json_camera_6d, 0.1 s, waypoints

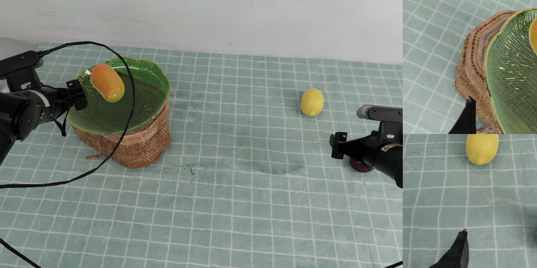R 336 17 682, 1 -20 98, 100 9 1, 94. L -283 -66 630, -10 -18 98, 94 -33 4, 80. Camera 739, 0 -57 -82
{"right": {"position": [0.336, 0.017, 0.682], "rotation": [0.093, -0.976, -0.196, 0.996, 0.094, 0.007], "gripper": 0.094}, "left": {"position": [-0.283, -0.066, 0.630], "rotation": [-0.313, -0.928, -0.203, 0.944, -0.327, 0.038], "gripper": 0.080}}

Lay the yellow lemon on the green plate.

{"right": {"position": [0.331, -0.025, 0.724], "rotation": [0.099, -0.975, -0.201, 0.995, 0.100, 0.006], "gripper": 0.095}, "left": {"position": [-0.310, -0.018, 0.622], "rotation": [-0.243, -0.941, -0.236, 0.966, -0.256, 0.024], "gripper": 0.081}}
